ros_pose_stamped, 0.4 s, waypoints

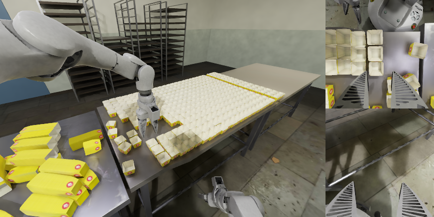R 421 -235 -224, 47 0 -88, -2 -100 -1, 119. L 576 109 132, -1 0 -100, -53 85 0, 65. Base. Camera 42 27 631, 84 1 -54, 0 -100 -2
right_pose: {position: {x: 0.4211, y: -0.2345, z: -0.2243}, orientation: {x: -0.969, y: 0.009, z: -0.245, w: 0.002}}
right_gripper: {position: 0.1188}
left_pose: {position: {x: 0.5760, y: 0.1093, z: 0.1316}, orientation: {x: 0.277, y: -0.961, z: -0.001, w: 0.004}}
left_gripper: {position: 0.0647}
base: {forward: 0.0000, left: 0.0000, turn_left: 0.000}

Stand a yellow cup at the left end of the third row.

right_pose: {position: {x: 0.4210, y: -0.2345, z: -0.2244}, orientation: {x: -0.970, y: 0.009, z: -0.245, w: 0.002}}
left_pose: {position: {x: 0.5740, y: 0.1133, z: 0.1676}, orientation: {x: 0.279, y: -0.960, z: 0.001, w: -0.002}}
left_gripper: {position: 0.0661}
